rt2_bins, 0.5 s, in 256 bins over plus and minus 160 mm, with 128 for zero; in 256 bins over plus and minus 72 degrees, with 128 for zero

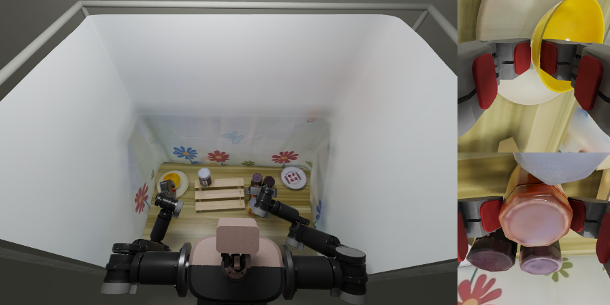R 466 -149 81, 38 -2 -92, 12 99 2, 56. L 508 404 32, 52 12 -84, 82 18 54, 15. Camera -84 18 1314, 57 2 -82, 2 -100 0

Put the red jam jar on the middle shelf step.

0 127 128 127 128 128 128 242 128 128 128 128 128 128 221
